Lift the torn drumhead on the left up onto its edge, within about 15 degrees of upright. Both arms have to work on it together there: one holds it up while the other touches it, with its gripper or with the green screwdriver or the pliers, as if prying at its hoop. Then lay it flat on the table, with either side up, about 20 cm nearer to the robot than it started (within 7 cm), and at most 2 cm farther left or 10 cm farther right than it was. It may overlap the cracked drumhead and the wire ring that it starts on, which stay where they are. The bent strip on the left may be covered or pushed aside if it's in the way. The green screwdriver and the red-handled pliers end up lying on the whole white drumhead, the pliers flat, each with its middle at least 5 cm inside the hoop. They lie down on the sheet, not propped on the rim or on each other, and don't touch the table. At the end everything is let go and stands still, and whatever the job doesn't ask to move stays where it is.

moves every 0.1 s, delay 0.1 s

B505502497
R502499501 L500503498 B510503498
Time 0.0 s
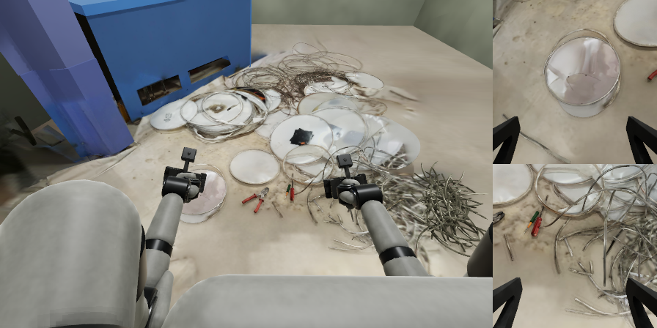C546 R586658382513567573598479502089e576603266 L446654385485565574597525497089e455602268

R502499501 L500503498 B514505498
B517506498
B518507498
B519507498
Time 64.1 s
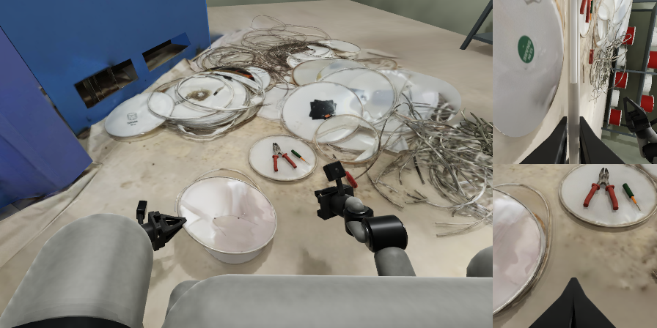C546 R552634353469558576593501537000e569610231 L454650338577533555527406519010e439600244

B482492502
B482492502
B482492503
B482492503
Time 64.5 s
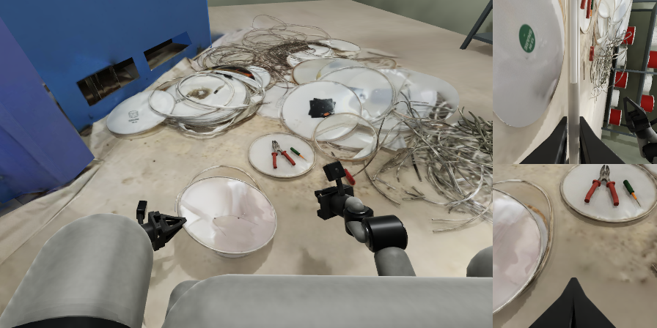C546 R552634353469558576593501537000e569610231 L454650338577533555527406519010e439600244

B483492503
B483492502
B483491502
B482491503
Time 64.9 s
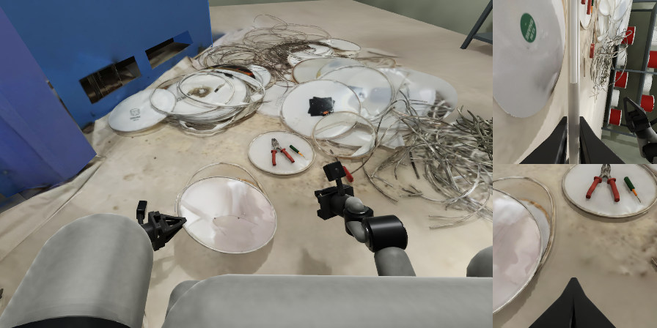C546 R552634353469558576593501537000e569610231 L454650338577533555527406519010e439600244

B482491503
B482492503
B482492502
B482492502
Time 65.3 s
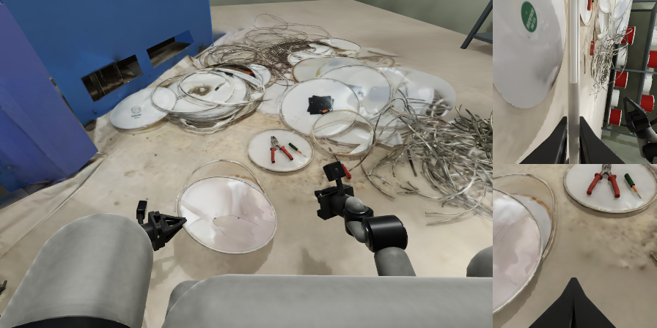C546 R552634353469558576593501537000e569610231 L454650338577533555527406519010e439600244

B482492503
B482492503
B482492503
B483492502
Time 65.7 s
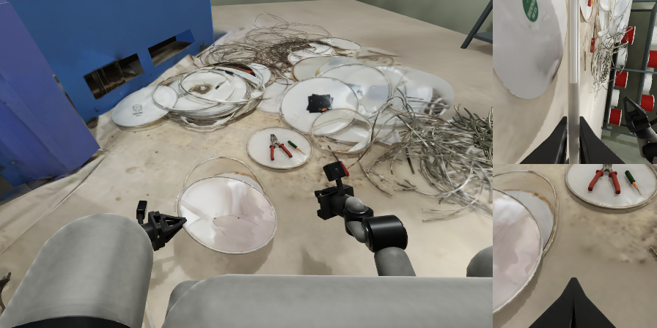C546 R552634353469558576593501537000e569610231 L454650338577533555527406519010e439600244

B483492502
B483492503
B487494502
B491495501
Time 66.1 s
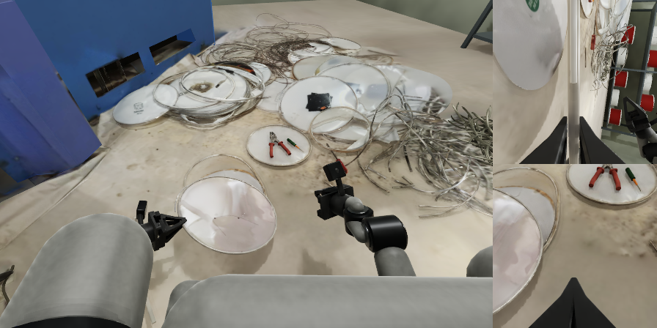C546 R552634353469558576593501537000e569610232 L454650338577533555527406519010e439600245

B495497500
hold
hold
hold
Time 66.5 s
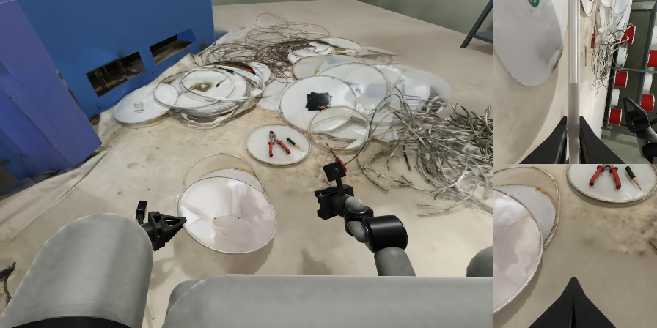C546 R552634353469558576593501537000e569610231 L454650338577533555527406519010e439600244

hold
R499500500 L501500499502501501491
R499500499 L502500498505501503491
R498500499502500501500 L503500495510504507491
R496501498503499501500 L504498493514506508491
R494503497503499502500 L505494491517508510491
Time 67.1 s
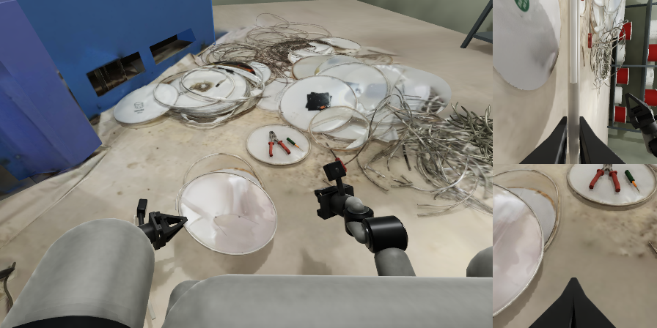C546 R552633353468556577593500538000e569610231 L455649338577530556532405507010e437599240

R494502497504499502500 L507491490520509511491
R494502497504499502500 L508487489521509512491
R494503496503499502500e503499492 L507486489521509512491
R494503496503499503500e504498493 L506483490521509512491
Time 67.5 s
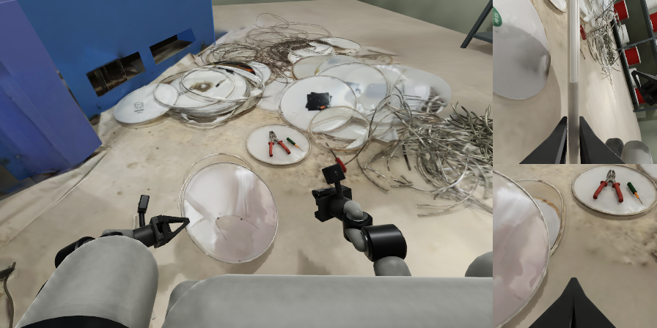C546 R550632352466551579592500540000e568609228 L458645335579526555543412480010e434597232

R494505496503499502500 L506483490521509512491
R495507495503499502500 L506483491521509512491
R495506496503499502500 L507484490521509512491
R494506496503499502500 L507486491521509512491
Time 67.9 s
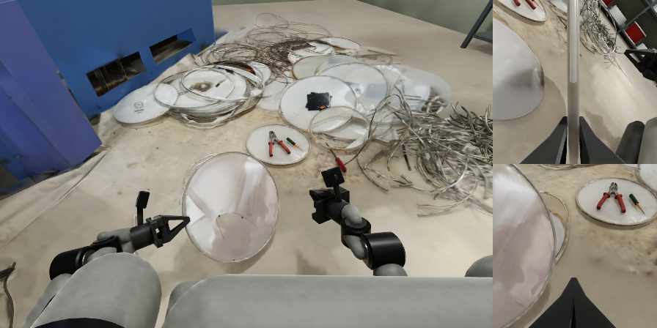C546 R547631352463543582591500541000e568609225 L461636331582522553552434446010e433594223

R493505496503499502500e506498495 L507488491521509512491
R493505496503499502500e508498496 L507491492522509512491
R493505496503498502500 L507493492522509512491e510505491
R493505496503498502500 L508498492521509512491e512508494
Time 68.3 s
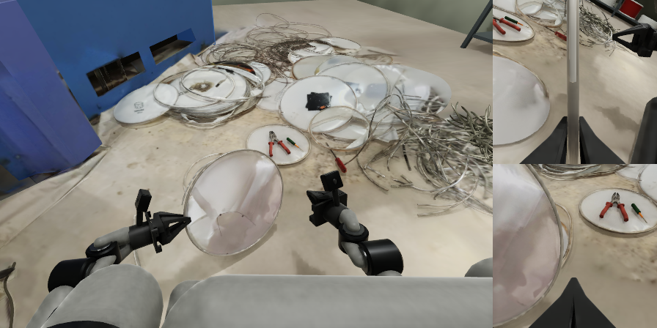C546 R545631351461537584591500542000e570608223 L463631328585520549553464423010e434593219

R493506495502498502500 L508501493521508511491
R492506495502498502500 L506507495517506508491
R492505496503499503500e508498497 L503512496512504507491
R492505497503499503500e511498500 L502511498508503505491
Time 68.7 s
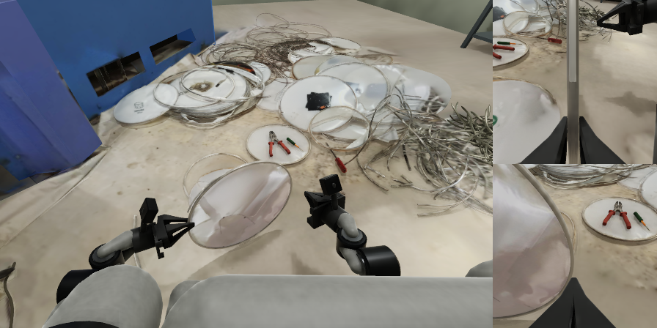C546 R543631350459531586590500543000e570608221 L466632325587520545548493412010e438595217

R493506499502498501500 L501508501506502503491
R492503505502499501500 L500507502503501501491
R491501511 L500506501
R492501515 L500505500e506505500
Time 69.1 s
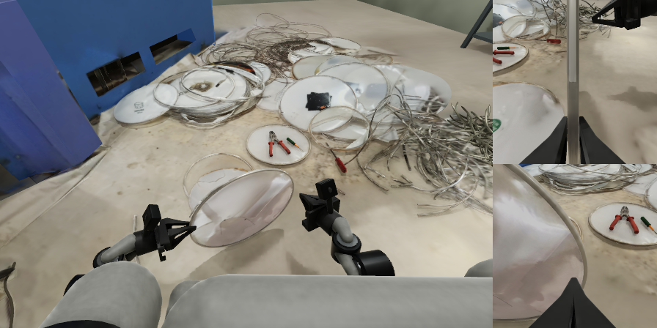C546 R539632350456527586589501545000e572607222 L467634325588519545545500411010e439596219

R493500517e504503519 L500504500e507505499
R494501516e505503518 L499504500
R495502514 L499503500
R495504511500499500500 L499503500
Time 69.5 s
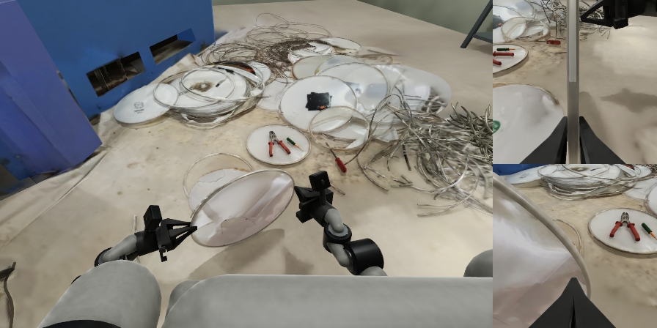C546 R536631356457526586589500545000e572608228 L467635325588518544545500411010e440597219

R495504509 L499503500
R496502508500498500500 L499503500
R495500507500496500500 L499503500
R496500507500494500500 L499503499
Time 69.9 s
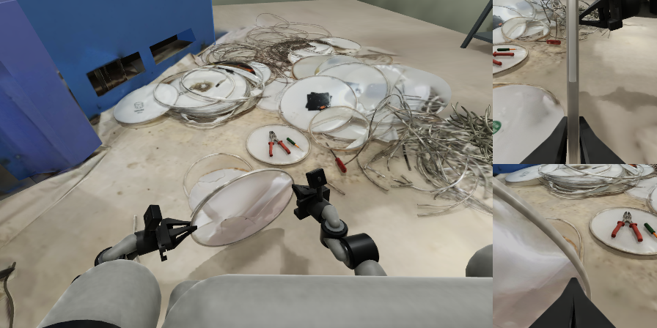C546 R535632359455527585589500546000e573609231 L467635325588518545545501411010e440598219

R497500505500493500500 L500502499
R498500504500493500500 L501502499
R499500504500493500500 L501502499
R499500503501495500500 L501502499e506504499
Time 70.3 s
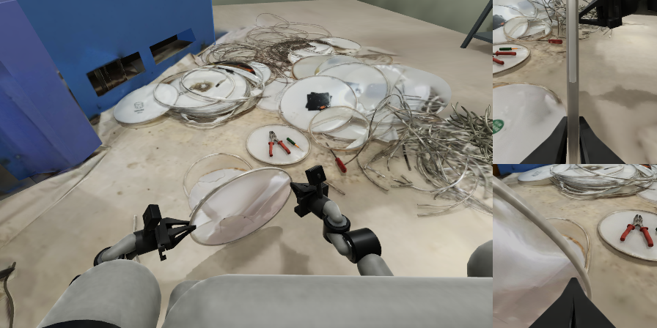C546 R534632360448527581585501553000e575608234 L466635326587519545546501411010e441598219

R499500503501497500500 Le506504499
R499500502e507499505 L501501498
Re506499504
L501501498
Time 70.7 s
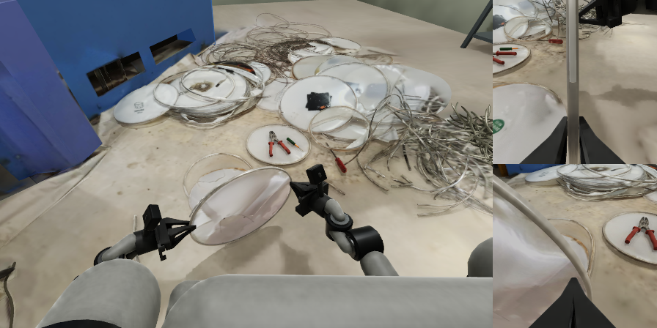C546 R534632360445526579582501557000e577608236 L466635326587519545546501411010e442598219

L501502498
L500502498
hold
hold
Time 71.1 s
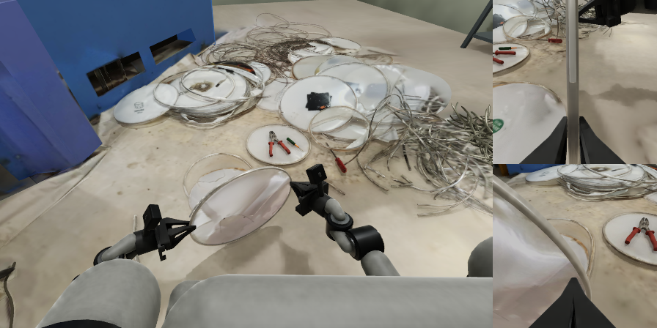C546 R534632361445526579582500557000e577608236 L466635326587519545546501411010e442598219

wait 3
R501501501
R501501501500502500500
R501501502500504500500
R501500503500506500500
R501500504500507500500
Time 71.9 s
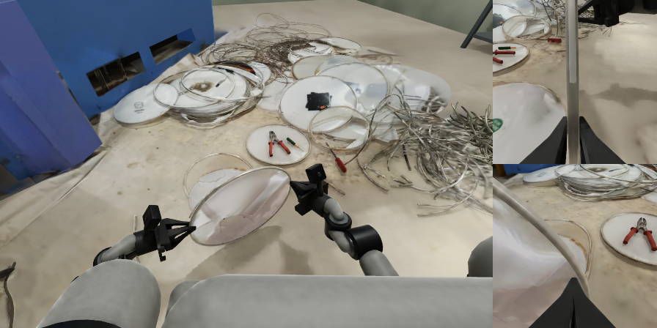C546 R534632361447526581584500555000e577608236 L466635325587519545546501411010e442598219

R501500503499507500500
R501500502500505500500
R502499502500504500500
R502500501
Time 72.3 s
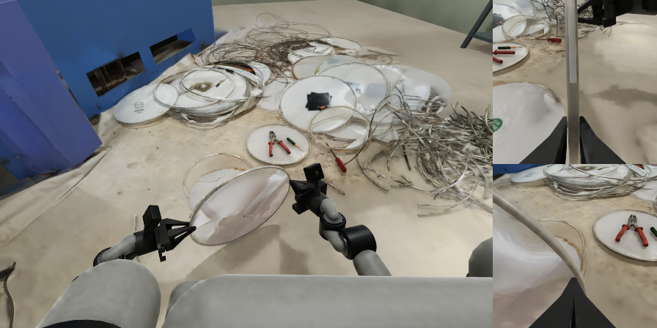C546 R534632363453527584587501549000e574609236 L466635325587519545546501411010e442598219

hold
hold
hold
R502498497 L501497501497499499490
R503497494 L501494502495498498490
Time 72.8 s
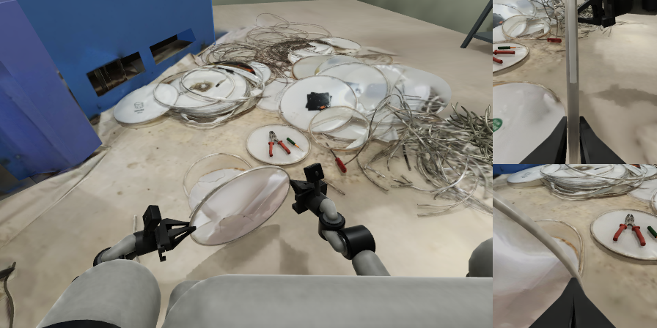C546 R535632363454527585588501547000e574609236 L466635325587520545545500411010e442598218

R506497488 L500490502490496495490
R511498483 L500487504486494492490
R515497480498500499500 L500488506483492491490
R517496480497500499500 L500490508481491490491
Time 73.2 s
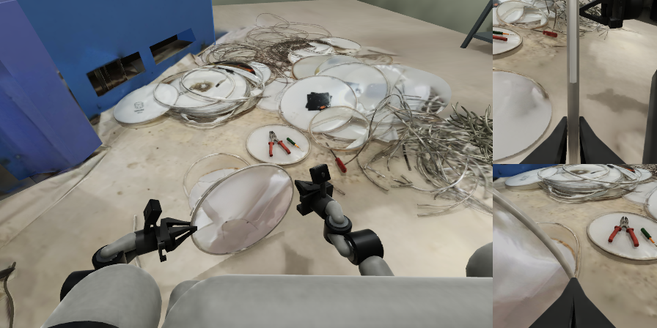C546 R538629359456526586589500545000e575608231 L468633324587522544548480415010e441597217

R520494485496501499500 L500498508480491489491e502504504
R523494488495501498500e517493490 L500504508480491489491e504507508
R521493492496501498500e517493494 L500507511481491489491
R519494494496501498500 L501508512481491489491
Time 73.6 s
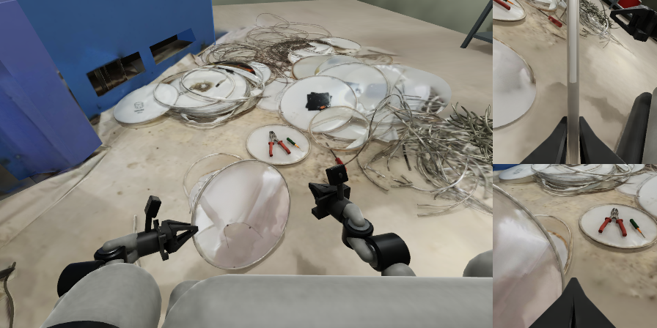C546 R547625354459531586590500543000e579606226 L468636325586524545551447432010e441597218

R512498495496501500500 L500513512480491489491
R508499496 L499516511480491489491
R502501496e510496499 L500516512480491489491
R500502497e511496500 L500517512480491489491
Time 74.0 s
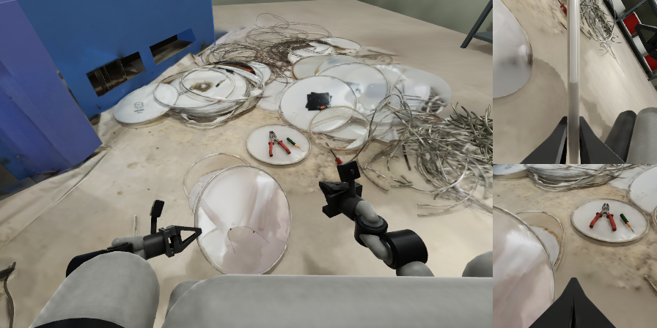C546 R553624353461534586591501541000e582605225 L469644326584527547547422459010e442600224

R499502498 L501517513481491489491
L501518513480491489491
L502517512481492489491
L502515513482492490491
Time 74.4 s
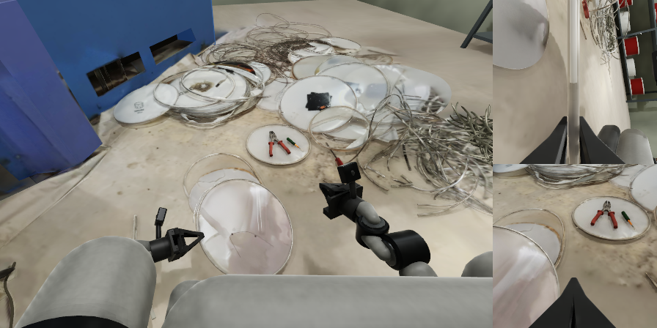C546 R553624353461535585591501542000e584604225 L469654328583530547538408492010e445603232

Re511496503 L502512512486494491491
Re512496503 L502508512490495493491
L501504510495497496491
L500503508498498498491
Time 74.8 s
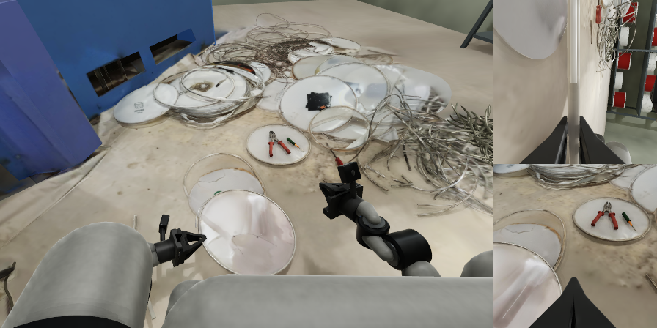C546 R553624352460535585591500542000e586603226 L469661329583531547528405512010e448606240

L499501506
L500500504
L500498505
L500498505
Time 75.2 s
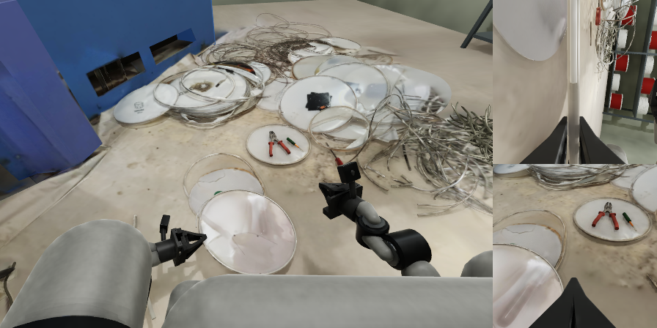C546 R553624352460534585591501542000e586603226 L469662330583530548526405515010e449606242

L500498505
L500498505
L499499504
L499500502
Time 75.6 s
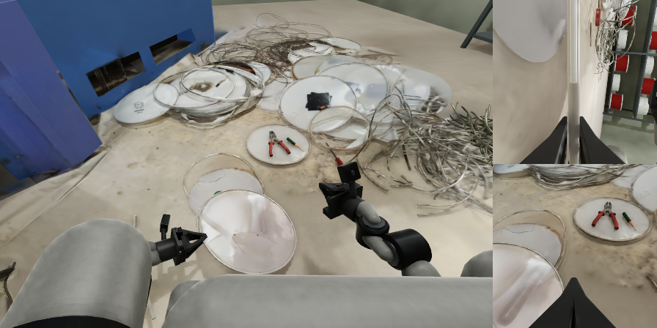C546 R553624352460534585591501542000e587603226 L470661331582530548527405515010e449606242

hold
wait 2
L499505500
L498511499
L496520497
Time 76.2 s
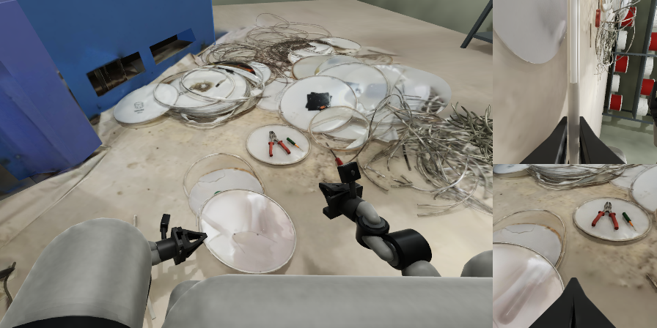C546 R553624352460534585591501542000e587602226 L470662331582530548525404515010e449606243

L493527495
Re509496503 L492528494499501503491
Re511496504 L492526494498501504490
L495519495498501503514
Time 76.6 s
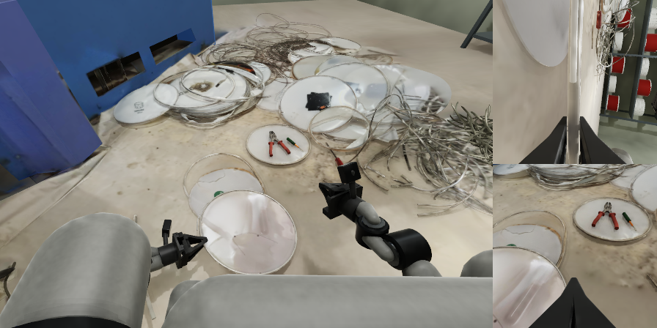C546 R553624352460534585591501542000e588602226 L469669331583527549523404514010e446604245

L497514496499501503507
R500500500500500499514 L500507497500501502522
R500501500500500499505 L501502500500501501516
R500500500500500500512 L502501501500501501527
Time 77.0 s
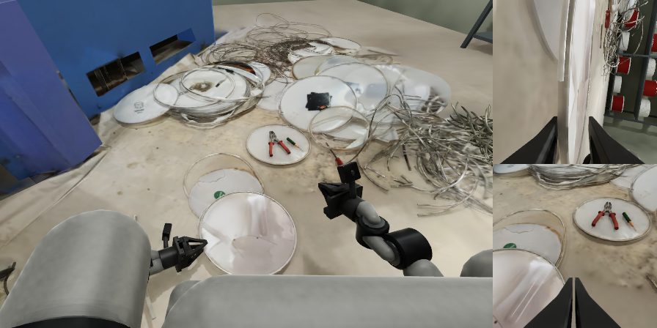C546 R553624352460535585591501542004e589601227 L468674330582530549526405516029e446604247

R500500500500500500509e511495504 L503501501500501500519
R501500500500500500522e512494505 L504502501500501500527
R500501501500500499516 L505501501500501500519
R501502500500501500523 L503501500500500501525
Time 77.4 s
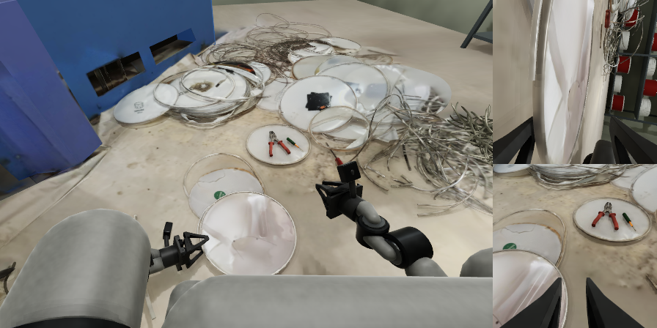C546 R553623352460535585591500542024e592600227 L469673331582530548526405515065e446604248

R500501500500500500516 L500502499499500502517
R501501500500500500522e509495503 L496501496499501503508
R501501500500501500516e510495504 L491501493498500504500
R499501500500500500523 L488497491497500504500
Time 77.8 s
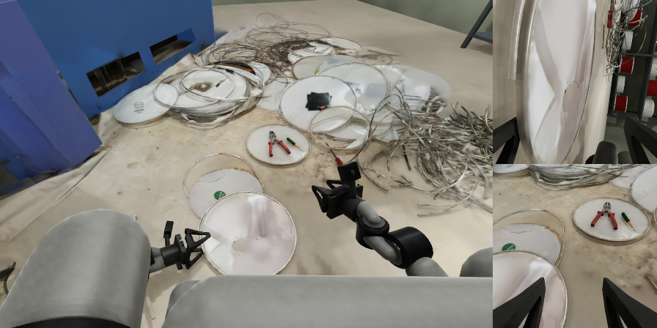C546 R553624353461535585591500542052e593599228 L469673332581533548529406516085e447604247

R499500500500499500516 L487493489497500504500
R500500500500500500522 L488481490498501503500
R500501500500500500515 L491474491
R500501500500500500508e510495504 L495483493
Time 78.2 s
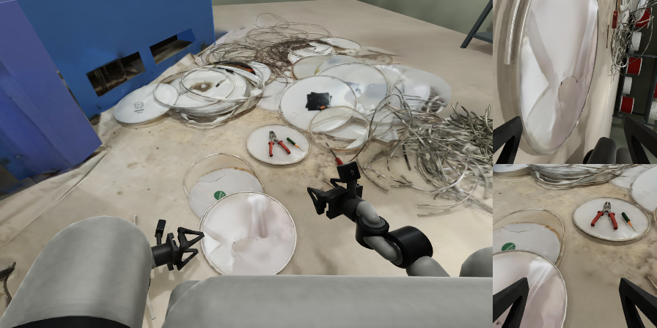C546 R553624353461535585591500542081e595598228 L464667329580538547533407519085e446605243

R500501500500500500505e511494505 L498487494
R501501500500500500505 L500485493
R500501500 L499483497e497499490
L501486498e495498492
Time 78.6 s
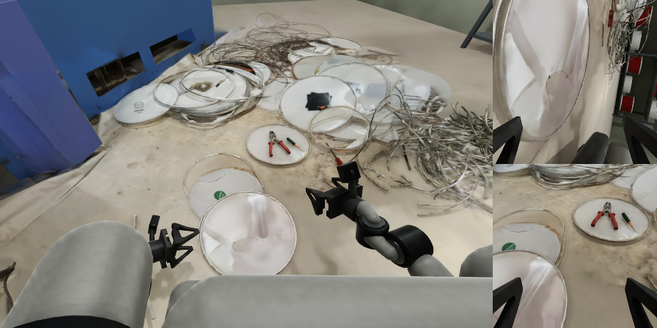C546 R553623353461535585591500542088e597597229 L462659328580538547533407519085e447605240

Re509495504 L499492494
Re510494505 L498495496499500502500
L499495497
L501495497e492497494
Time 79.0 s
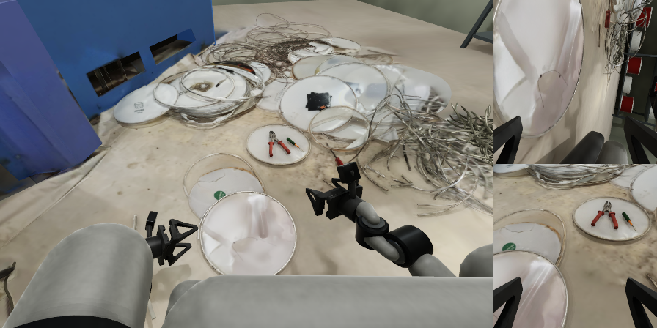C546 R553624352461535585591500542089e598596230 L462655328579539547534408519085e446604239

L500495497e489495492
L498497495
L499497496
Re506496503 L499497498
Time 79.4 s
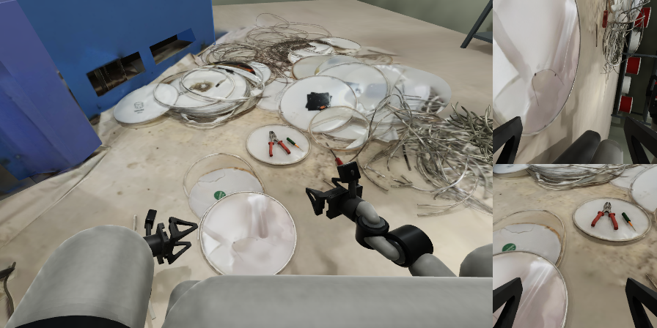C546 R553624353461534585591501542089e599596230 L462653328579539547534408520085e444603237

Re506497503 L500500497e494497496
L501501498e494497496
L500504497
L501504497
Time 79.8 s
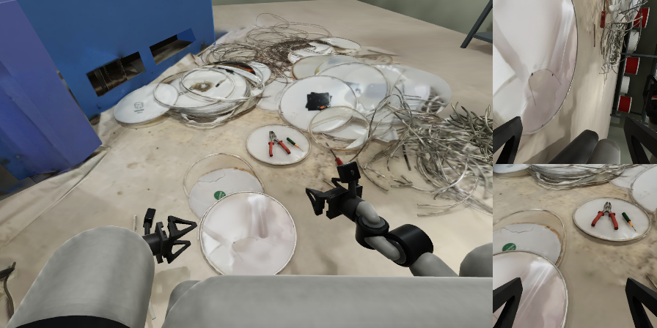C546 R553624353461535585591500542089e600595231 L462651328580538547533408519085e443603237

L500503497
L500502498
L500502499
hold
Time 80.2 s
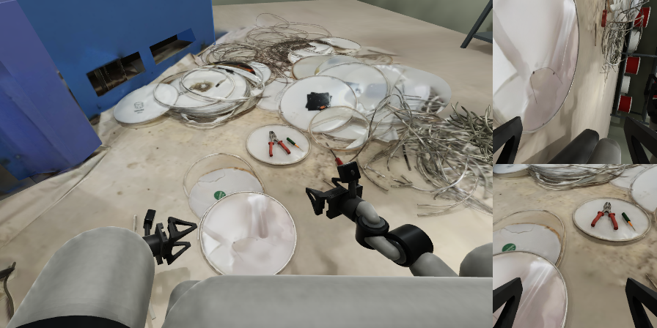C546 R553624353461534585591501542089e600595231 L462652327580539547533408520085e443603236

hold
hold
hold
hold
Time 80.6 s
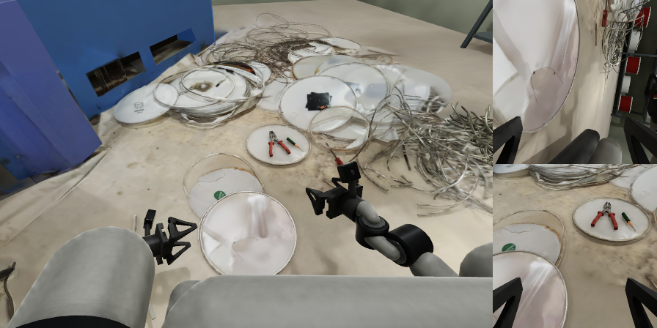C546 R553624353461535585591500542089e600595231 L462652327579539547534408520085e443603236

hold
hold
hold
hold
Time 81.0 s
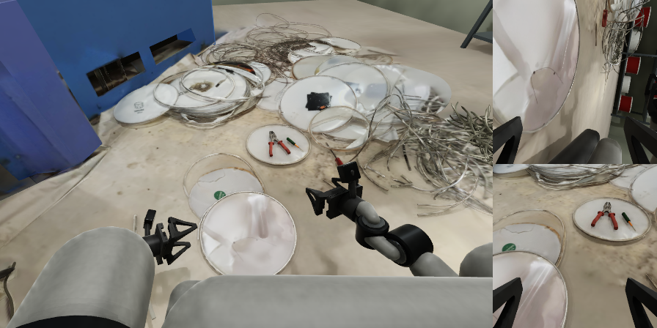C546 R553624353461535585591501542089e600595231 L462652327579539546534408520085e443603236

hold
hold
hold
hold
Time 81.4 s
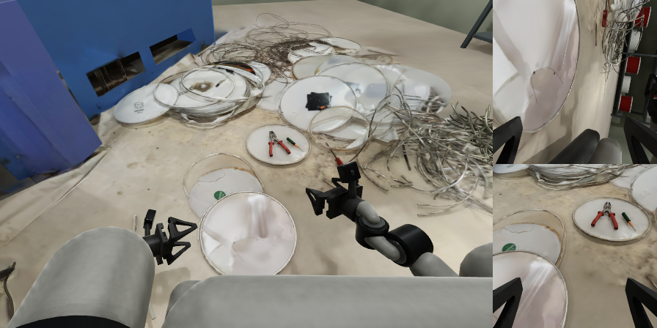C546 R553624353461535585591501542089e600595231 L462652327579539546534408520085e443603236

done
